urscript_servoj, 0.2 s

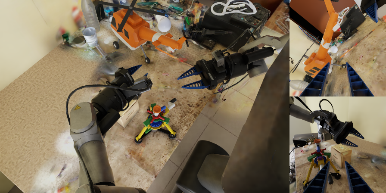R joints 18 -62 36 -99 -8 -46 -74, 245 -163 183, 61 78 -9, 79 -61 2, 34. L joints -47 22 -51 -53 -39 -54 65, 394 -113 192, 0 -98 -17, -71 13 -70, 36. Camera 156 215 733, 27 -40 -88, -82 -57 0
servoj([0.3065, -1.0763, 0.6363, -1.7320, -0.1417, -0.8016, -1.2916]) # right
rq_move(170) # right
servoj([-0.8265, 0.3908, -0.8864, -0.9275, -0.6816, -0.9387, 1.1400]) # left
rq_move(163) # left

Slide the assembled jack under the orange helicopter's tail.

servoj([0.1061, -1.1200, 0.8039, -1.7627, 0.0032, -0.6683, -1.1642]) # right
rq_move(168) # right
rq_move(162) # left
